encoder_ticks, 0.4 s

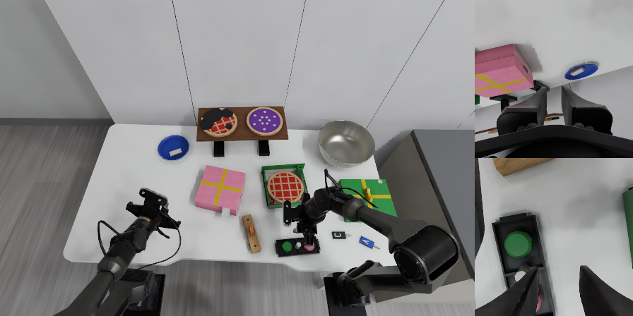R joints 28 82 -35 17 41 -66, 178 -162 99, 5 25 -97, 99 -10 3, 32. L joints -6 49 -10 -25 6 41, 229 268 153, 74 -12 -67, 32 92 20, 16. Camera -131 37 982, 54 -1 -84, -1 -100 0
2368,2978,1646,2240,2514,1292,32,1977,2604,1937,1762,2120,2513,16

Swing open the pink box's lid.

2331,2988,1557,2284,2557,1338,32,1754,2740,1994,1740,1906,2399,11
